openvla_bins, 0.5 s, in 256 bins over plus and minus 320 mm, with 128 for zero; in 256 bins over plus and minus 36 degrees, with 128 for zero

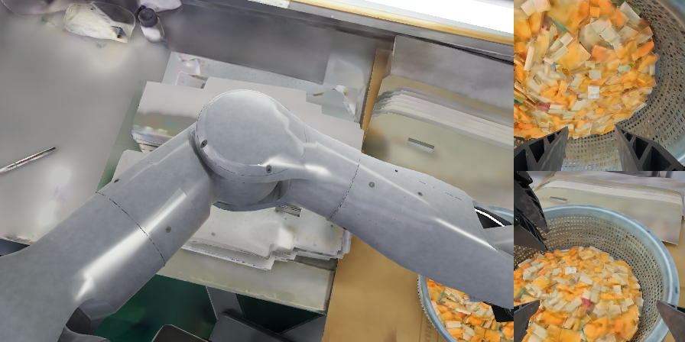R 434 257 618, 1 -56 83, 100 3 0, 82. L 372 160 687, 40 27 88, -10 -94 33, 32. Camera 824, 0 -35 -94

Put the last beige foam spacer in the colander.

128 128 128 128 128 128 253 113 120 110 127 128 128 104
